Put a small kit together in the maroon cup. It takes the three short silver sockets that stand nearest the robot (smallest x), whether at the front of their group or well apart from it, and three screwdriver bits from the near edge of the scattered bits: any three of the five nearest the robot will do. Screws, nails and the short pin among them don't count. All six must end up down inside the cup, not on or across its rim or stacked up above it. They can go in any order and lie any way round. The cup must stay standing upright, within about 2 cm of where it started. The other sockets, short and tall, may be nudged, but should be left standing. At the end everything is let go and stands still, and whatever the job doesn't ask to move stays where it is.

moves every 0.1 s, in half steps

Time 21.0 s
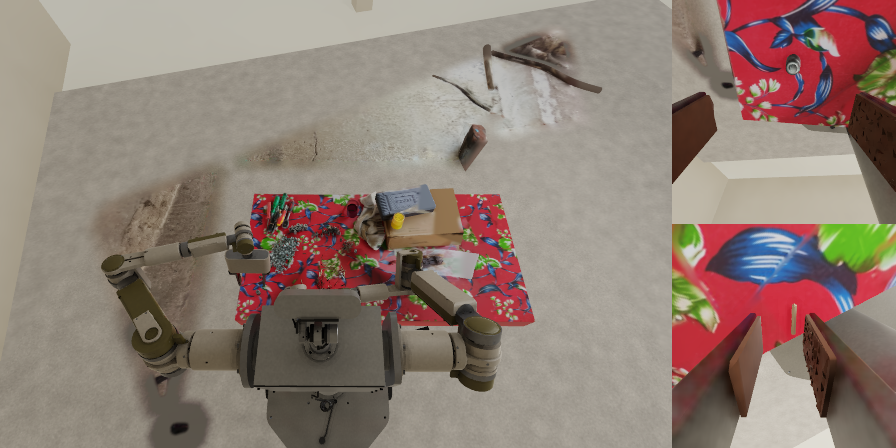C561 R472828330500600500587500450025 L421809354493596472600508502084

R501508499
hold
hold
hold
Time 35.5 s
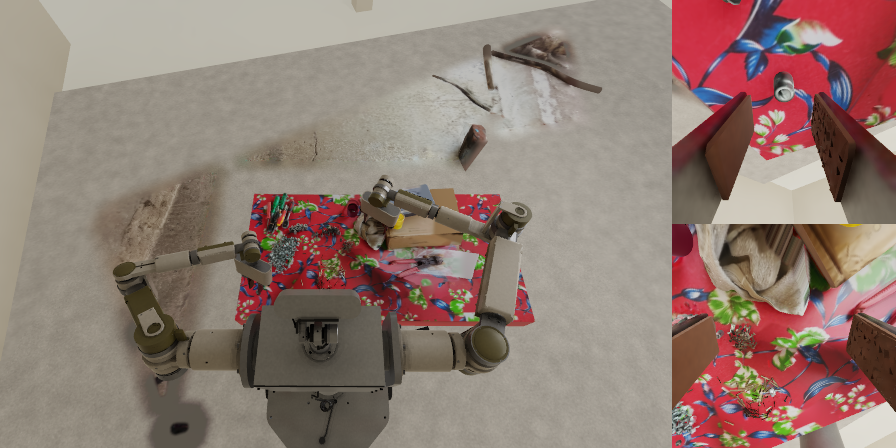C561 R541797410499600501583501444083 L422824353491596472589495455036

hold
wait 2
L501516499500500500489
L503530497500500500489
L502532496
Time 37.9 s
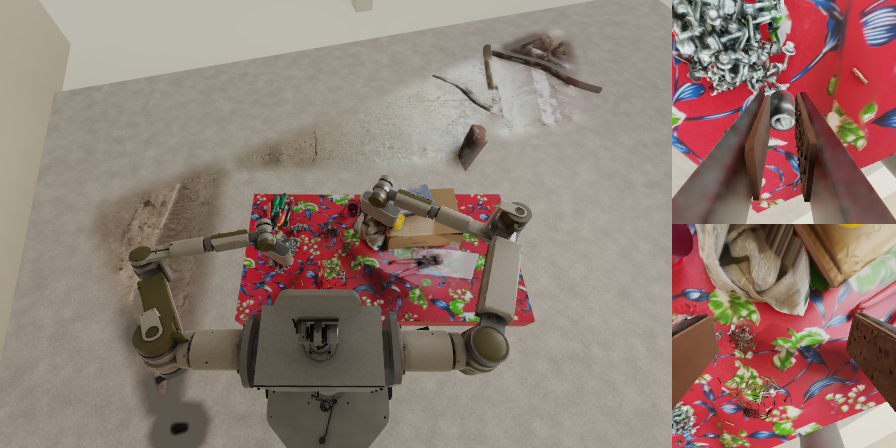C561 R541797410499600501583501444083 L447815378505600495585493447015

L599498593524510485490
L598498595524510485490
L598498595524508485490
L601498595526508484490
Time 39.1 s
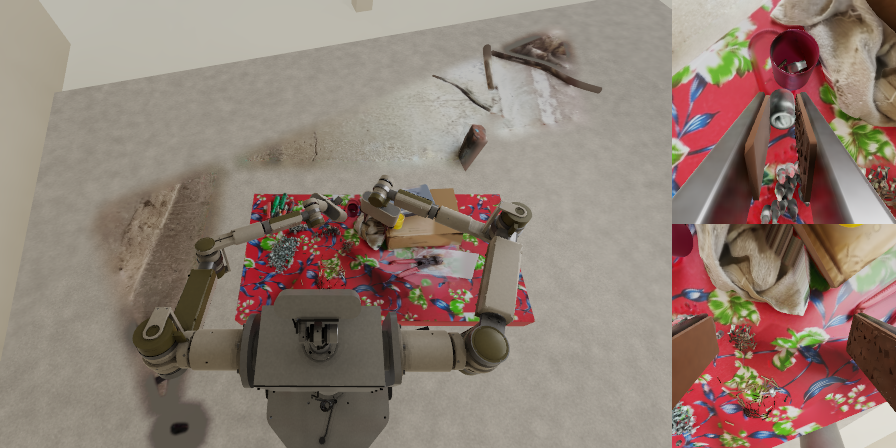C561 R541797410499600501583501444083 L510814441539583540573499431015

L562506554507502493490
L540512531503502497490
L526510516
L515508507
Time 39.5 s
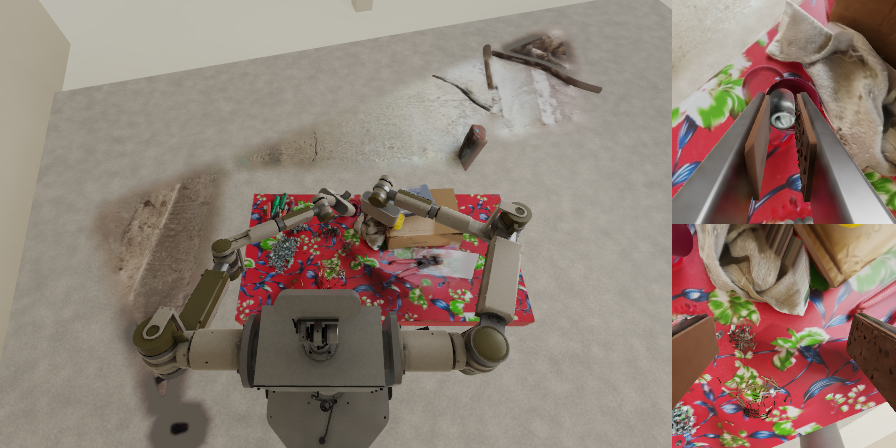C561 R541797410499600501583501444083 L517816448541581542572499430015

L506506503
hold
hold
hold
L506510500
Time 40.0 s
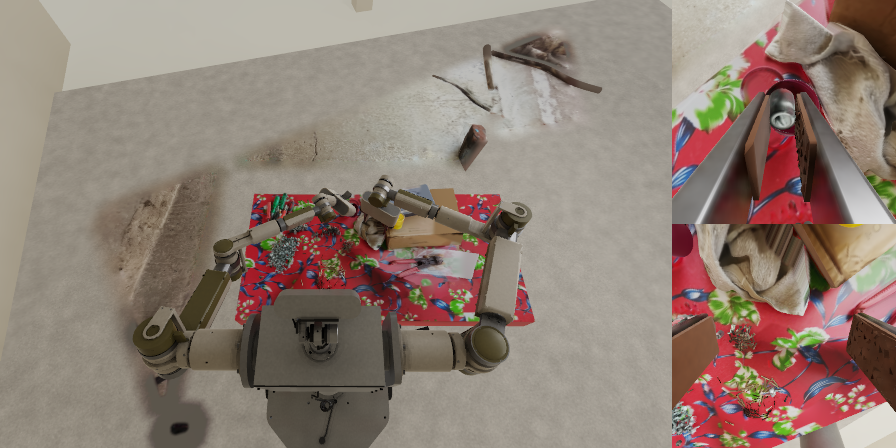C561 R541797410499600501583501444083 L518816448541581542572499430015

L511518500
L514522503
L514522509
L511522509
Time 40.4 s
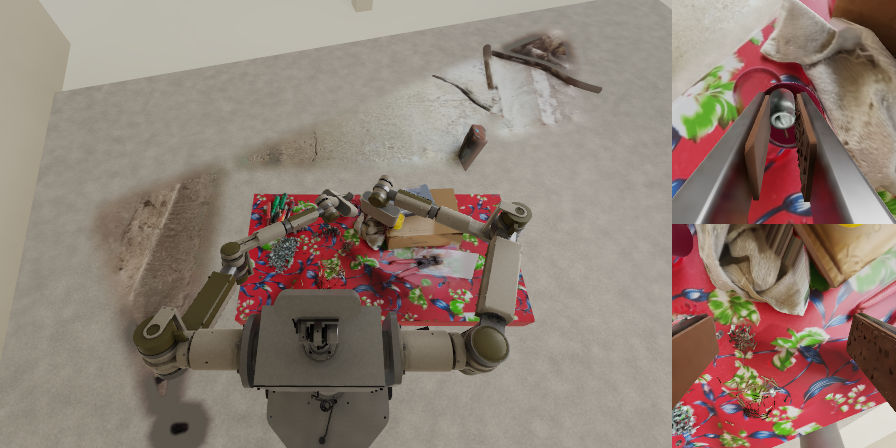C561 R541797410499600501583501444083 L520821449541581542572499430015

L511518509
L507510504500500500514
L501502501500500500506
hold
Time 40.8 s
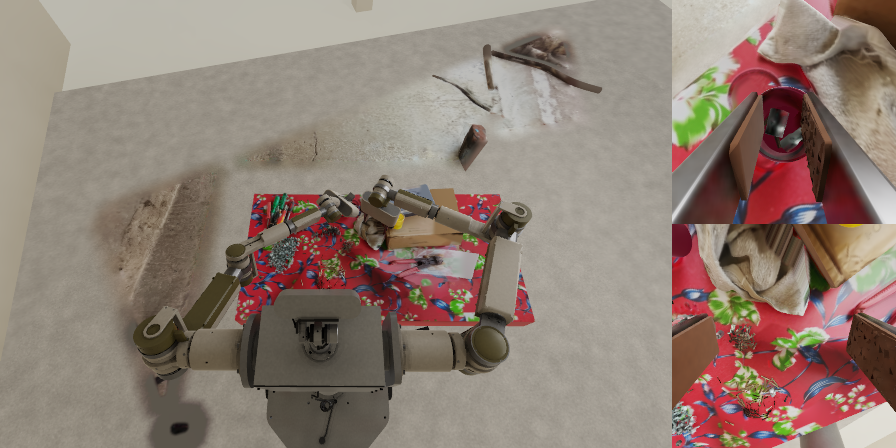C561 R541797410499600501583501444083 L521823450541581542572499430022

hold
hold
hold
hold
L501490501
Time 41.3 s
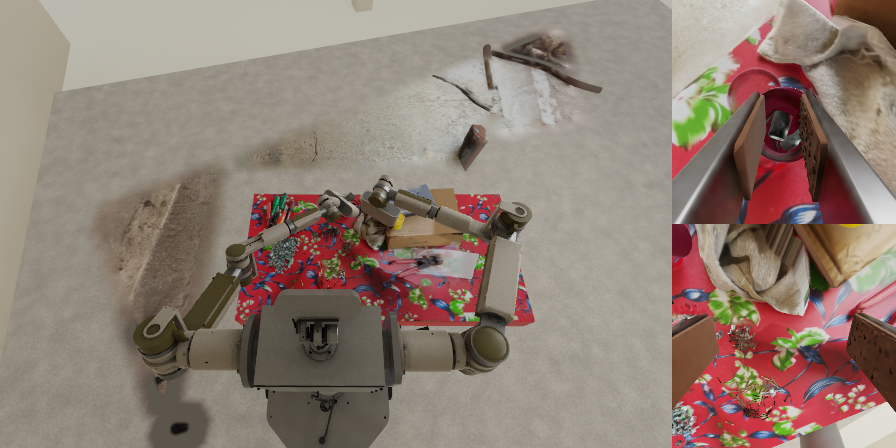C561 R541797410499600501583501444083 L521823450541581541572499430021

L503482503
L497468503499496501500
L493456498496494501500
L465460486490488504500
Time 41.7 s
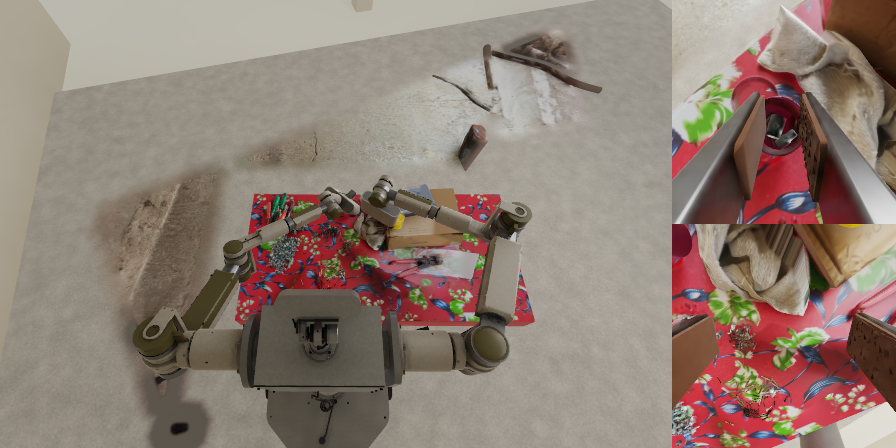C561 R541797410499600501583501444083 L521816448539583540574498432021

L434472474484480507500
L403486462479472509506
L385496452474466511506
L385498449473464512500
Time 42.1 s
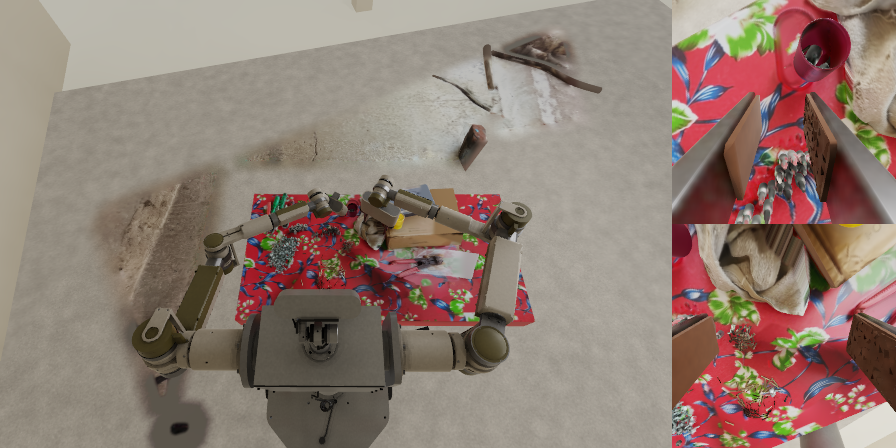C561 R541797410499600501583501444083 L500814439524592531587493452026

L384500453469460513500
L384498450469458513500
L384498450470460515500
L383500449470464512500
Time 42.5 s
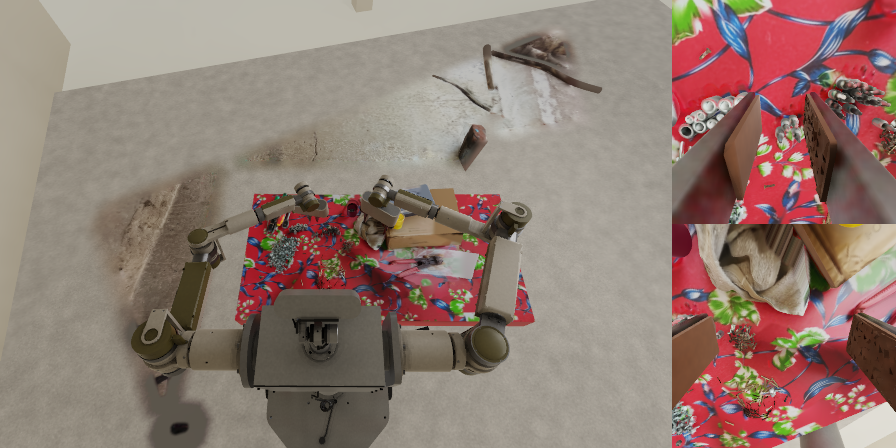C561 R541797410499600501583501444083 L475814427507599513598495482026

L387500450474466511500
L405516461480474508500
L431532474487484504500
L461538485494492503500
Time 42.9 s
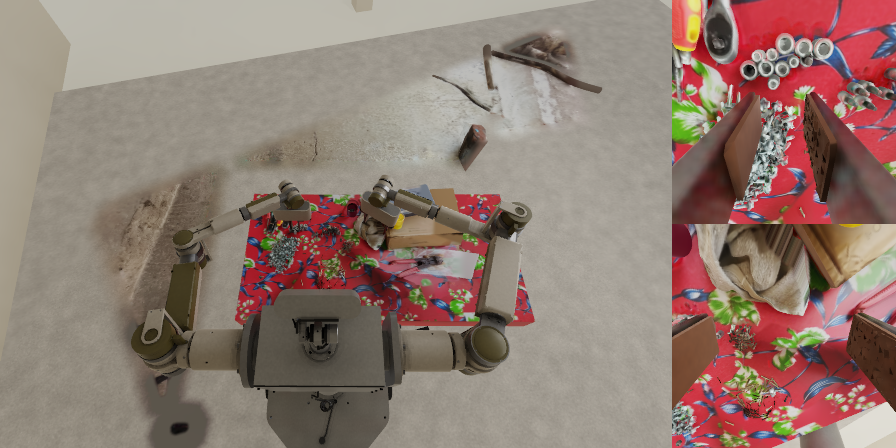C561 R541797410499600501583501444083 L458817420501600501600499499026

L483542494
L494532497
L497518500
L500508500
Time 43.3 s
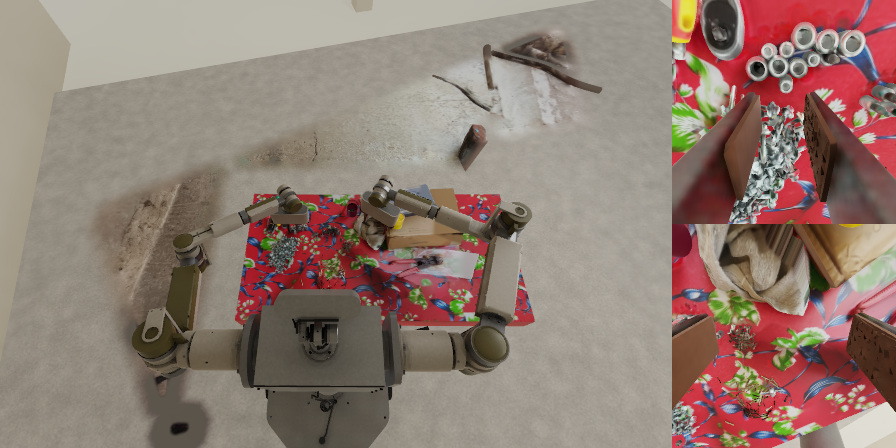C561 R541797410499600501583501444083 L455824419500600500600500501026

hold
hold
hold
L503514500500500500490
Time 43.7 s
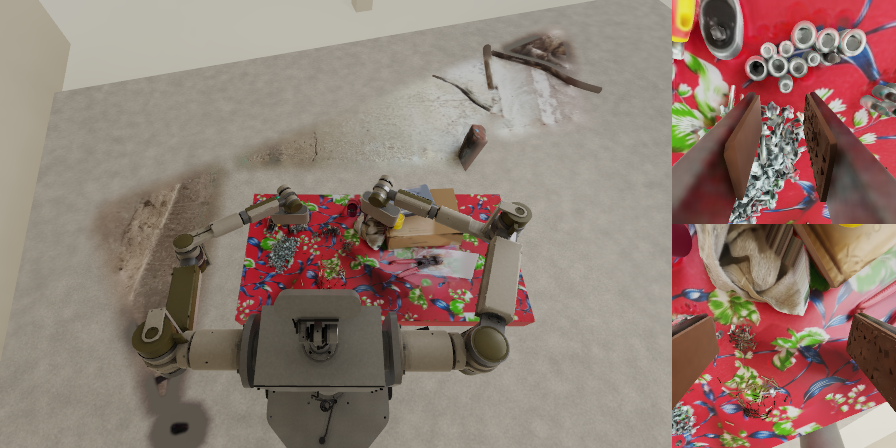C561 R541797410499600501583501444083 L455825419500600500600500501023

L503528500500500500490
L503534497
L501534499
L501524499
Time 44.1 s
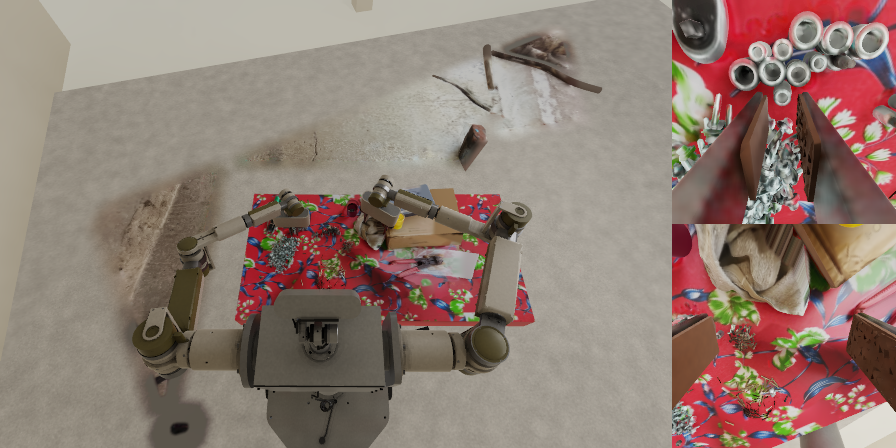C561 R541797410499600501583501444083 L456831419500600500600500501017

L500514500
L500508500500500500483
L500502500500500500483
L500500500500500500492
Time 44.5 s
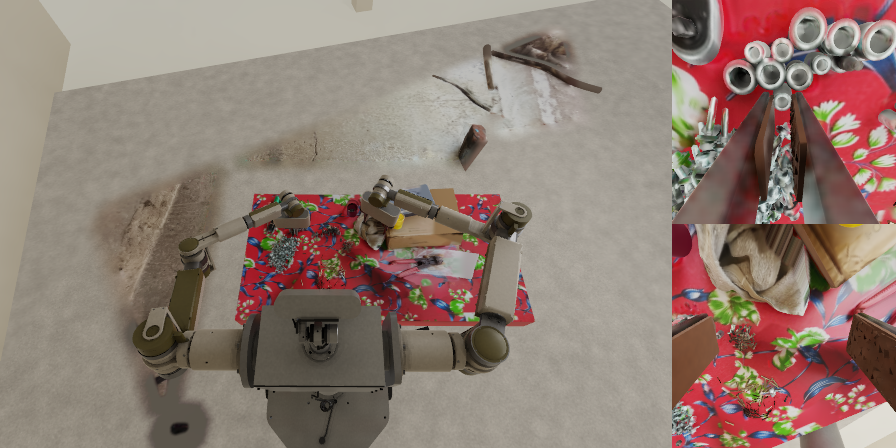C561 R541797410499600501583501444083 L456832419500600500600500501009

L500500500500500500492
L500500500500500500492
L499486499
L500468500
L506444503500484494492
L511422506500470486492
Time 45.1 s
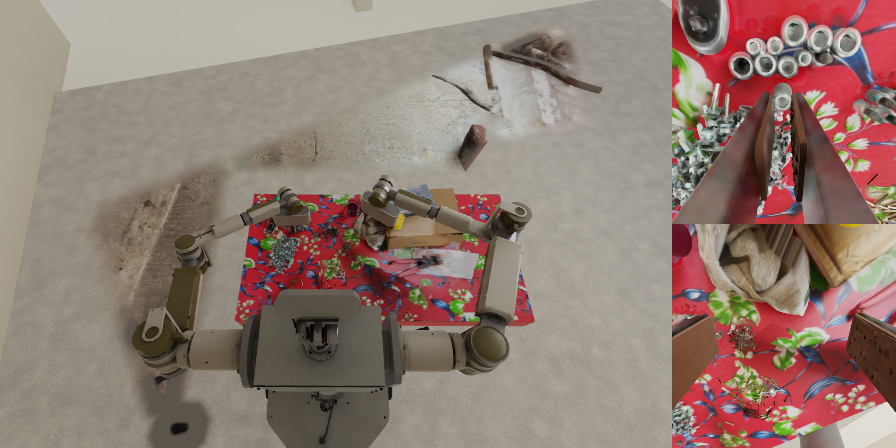C561 R541797410499600501583501444083 L458824419504600500600496508009

L533434518501458480492
L554450528502446476492
L578472533501440472492
L590490536499438470492
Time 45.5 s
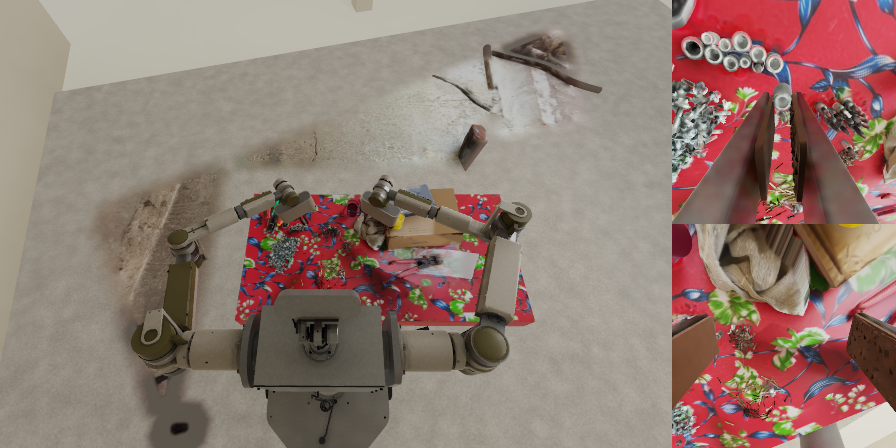C561 R541797410499600501583501444083 L471815426523597506584477549009

L595496539499436470492
L595498537499434470492
L595496537499434470492
L597496535501438472492
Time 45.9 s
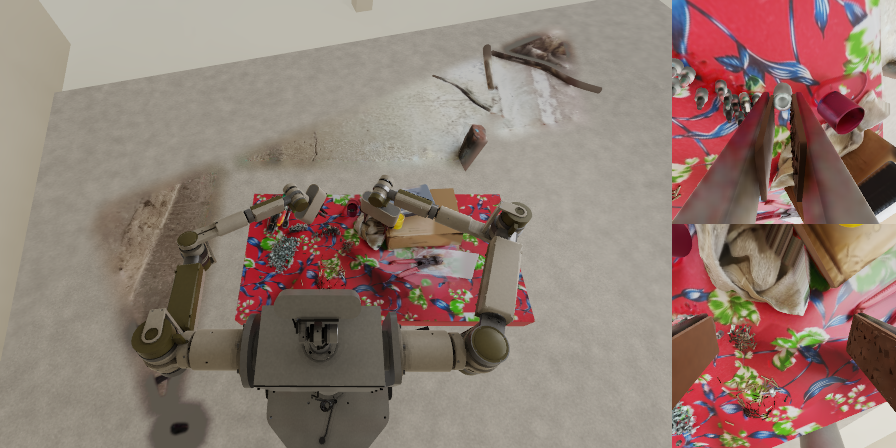C561 R541797410499600501583501444083 L489814434537591519548464580009

L601498537501440472492
L604498537501442472492
L595500534501454477492
L591504529500468486492
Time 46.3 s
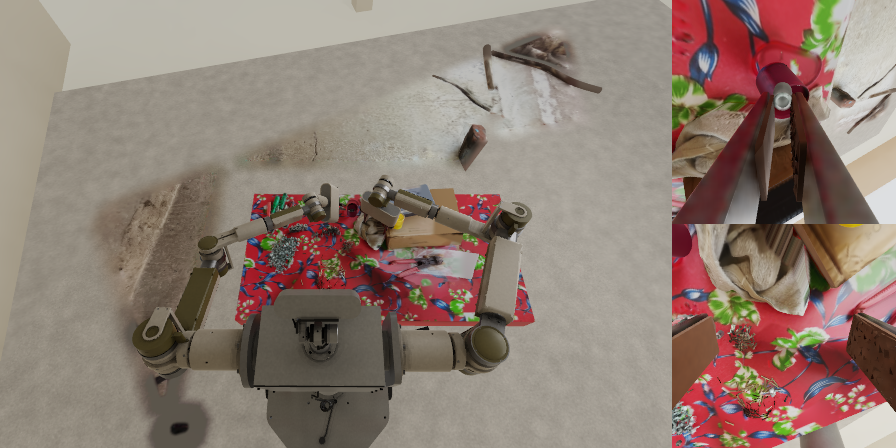C561 R541797410499600501583501444083 L512813444542582538499458591009

L566506520500480492492
L541510514500488494492
L524512508499494496492
L513510507
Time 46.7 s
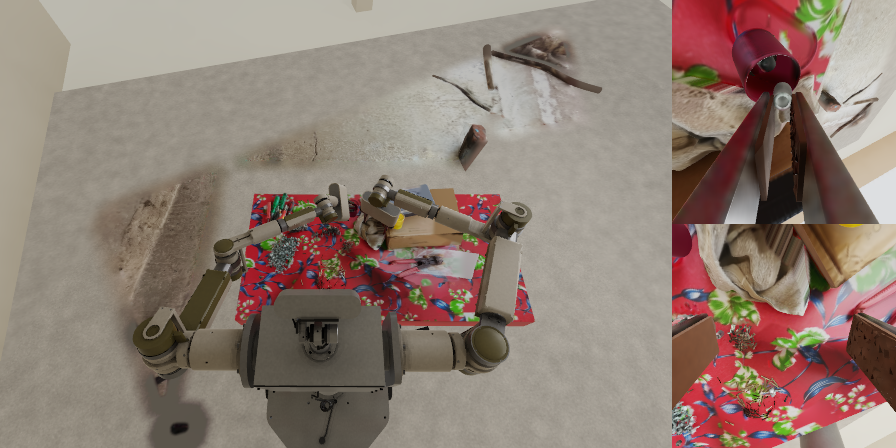C561 R541797410499600501583501444083 L519815447541581542489459590009

L506504503
hold
hold
hold
L496508501
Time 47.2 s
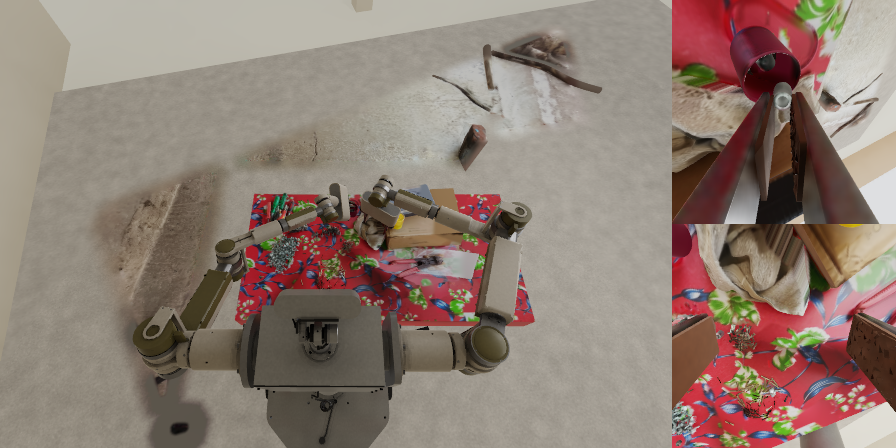C561 R541797410499600501583501444083 L520816447542581542489459590009

L491516503
L497522508
L505522511
L510522510
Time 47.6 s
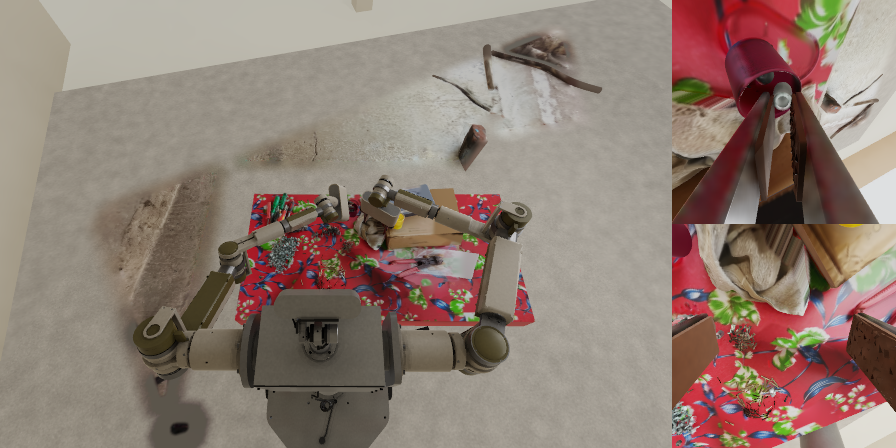C561 R541797410499600501583501444083 L519820449541581542489459590009

L513522507
L510520507
L511516506
L507508504500500500514
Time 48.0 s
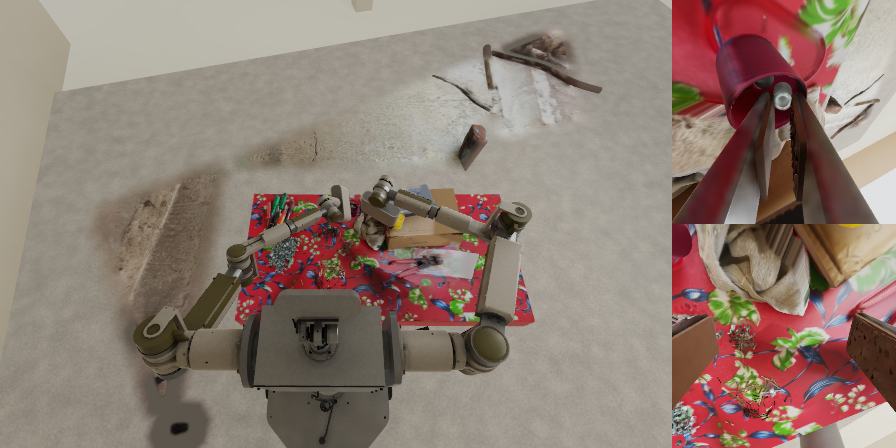C561 R541797410499600501583501444083 L522824451541581542489459590013

L503502500500500500505
hold
hold
hold
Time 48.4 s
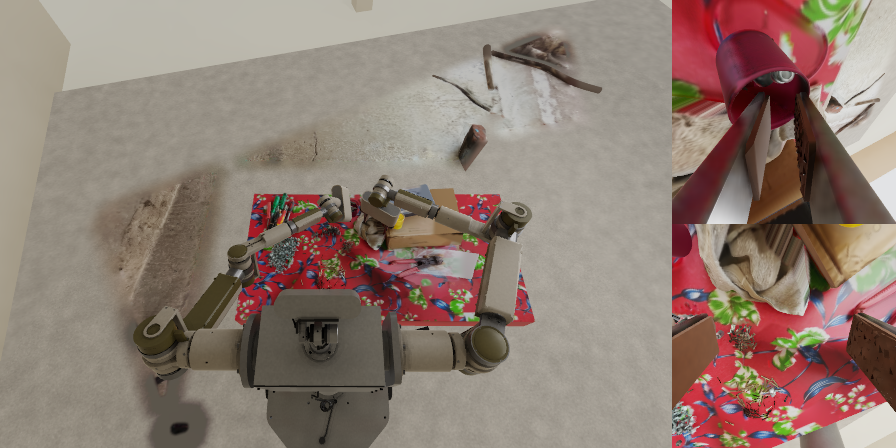C561 R541797410499600501583501444083 L522824451542581542489459590014

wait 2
L503492503
L503484506
L501468504
L501454501
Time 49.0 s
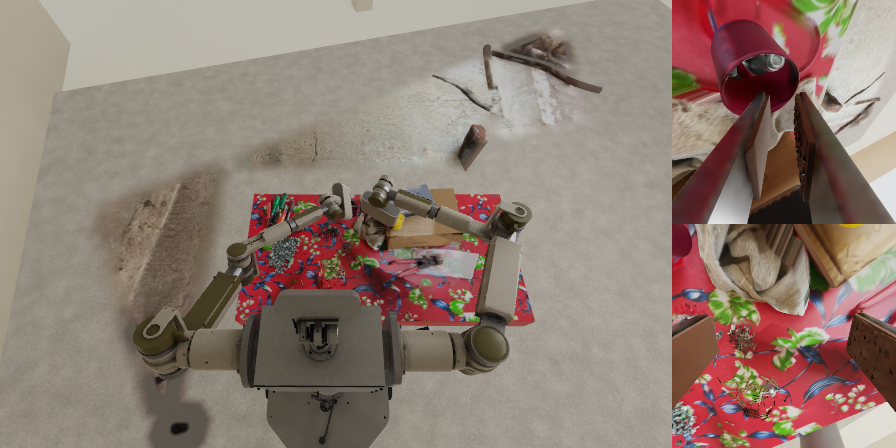C561 R541797410499600501583501444083 L523819451542581542490459590014

L499432501
L499414501
L498422504500500500540
L498434504501500499540
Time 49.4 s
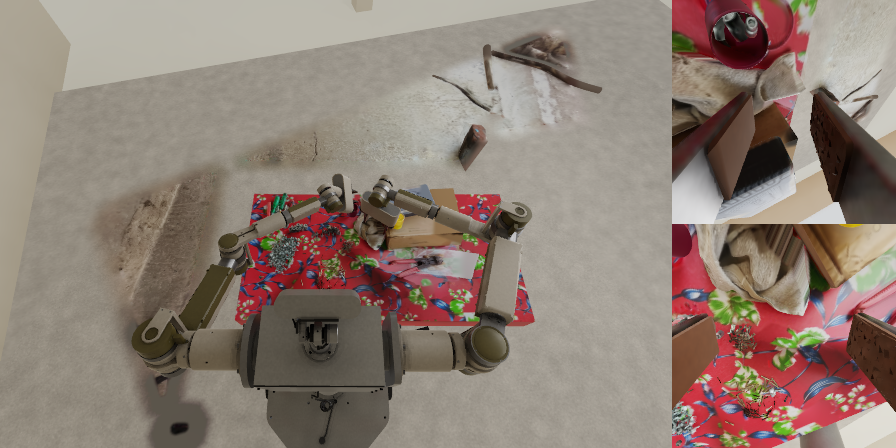C561 R541797410499600501583501444083 L523804451542581542490459590044

L499466501501500499540
L499492501500500500530
L500500500500500500514
hold
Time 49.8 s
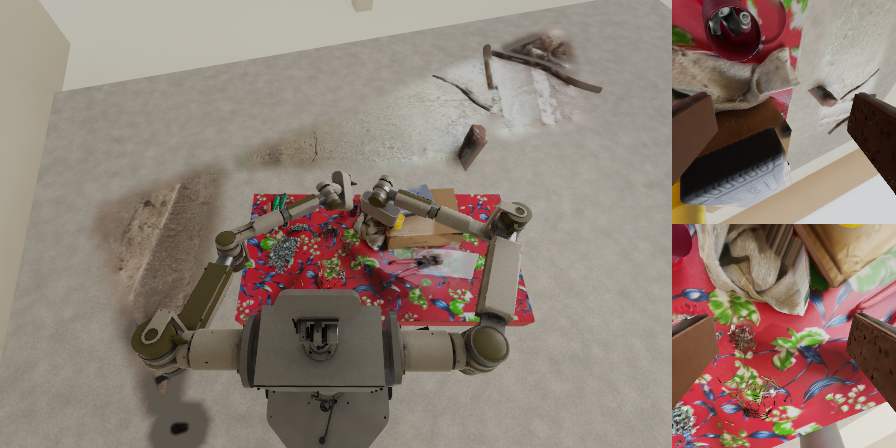C561 R541797410499600501583501444083 L523801451542580542489459590083

hold
hold
hold
hold
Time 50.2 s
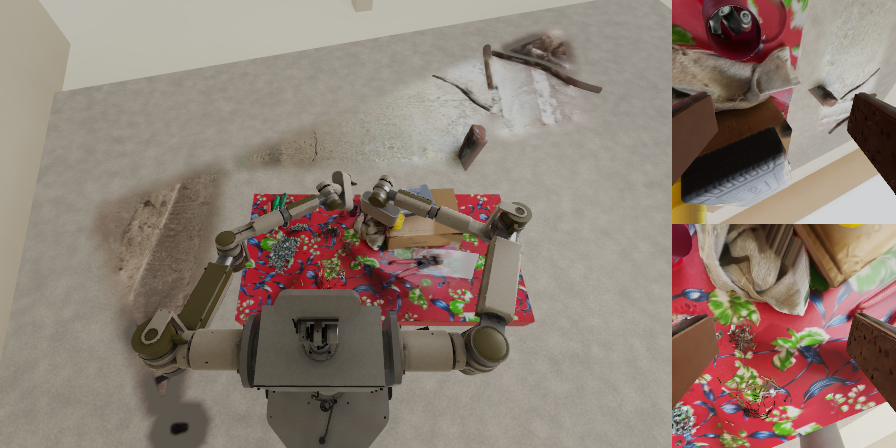C561 R541797410499600501583501444083 L523801451542580542489459590083

hold
hold
hold
hold
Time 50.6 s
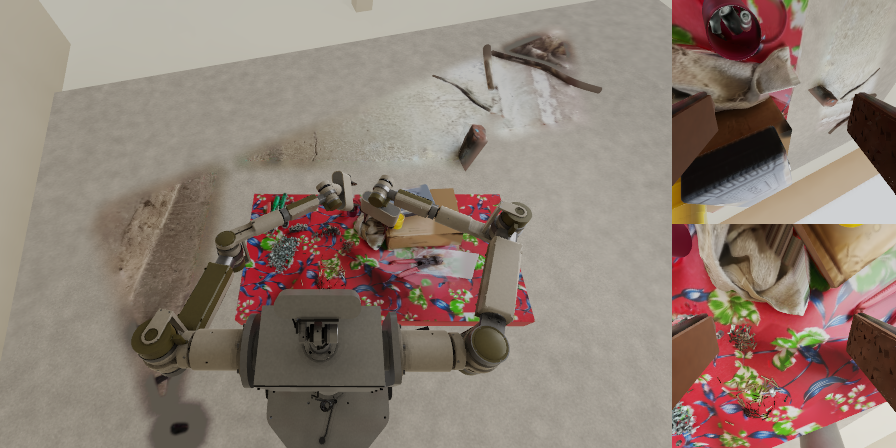C561 R541797410499600501583501444083 L523801451542580542489459590083

hold
hold
hold
hold
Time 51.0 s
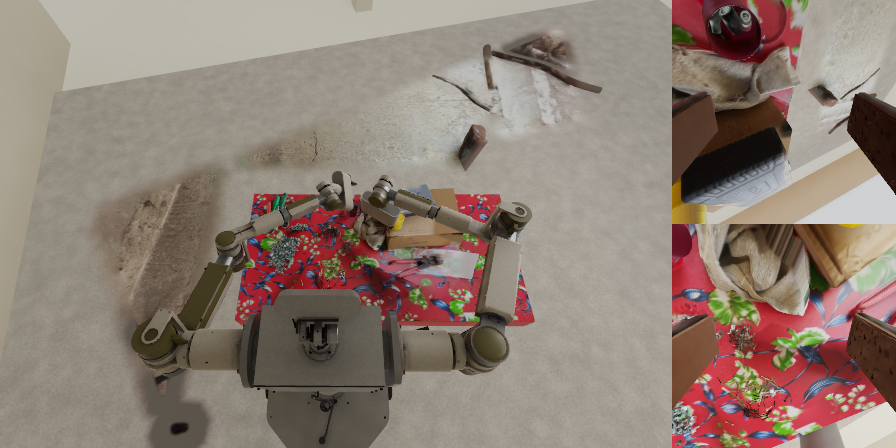C561 R541797410499600501583501444083 L523801451542580542489459590083

done
